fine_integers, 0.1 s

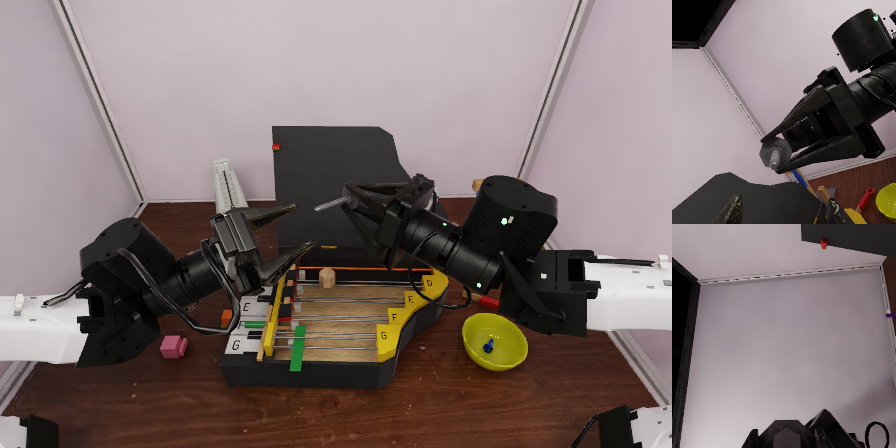R 223 -34 367, 61 78 12, 0 15 -99, 31. L 183 37 352, 30 -90 30, -70 -42 -57, 49. Camera -163 -8 630, 78 -1 -62, -2 -100 -1
22267,-3383,36710,-13664,5425,-4614,3075,18269,3685,35176,9423,-13086,21042,4942

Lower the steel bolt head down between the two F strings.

22058,-3674,36588,-13637,5502,-4670,0,18832,3142,35625,9624,-12963,21247,4826
